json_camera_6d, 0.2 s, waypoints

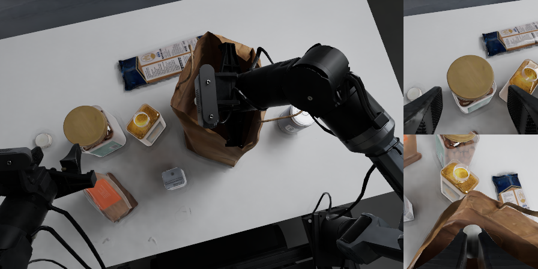R 4 -61 512, -59 3 81, -7 -100 -1, 8. L -252 33 492, -6 -57 82, 100 -6 3, 60. Camera 791, 2 -17 -99
{"right": {"position": [0.004, -0.061, 0.512], "rotation": [-0.807, 0.063, -0.587, -0.068, -0.998, -0.013], "gripper": 0.008}, "left": {"position": [-0.252, 0.033, 0.492], "rotation": [-0.033, -0.819, -0.572, 0.998, -0.060, 0.029], "gripper": 0.060}}

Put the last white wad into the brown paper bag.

{"right": {"position": [0.020, -0.084, 0.528], "rotation": [-0.810, 0.109, -0.576, -0.125, -0.992, -0.011], "gripper": 0.004}, "left": {"position": [-0.252, 0.033, 0.493], "rotation": [-0.029, -0.822, -0.568, 0.998, -0.056, 0.031], "gripper": 0.060}}
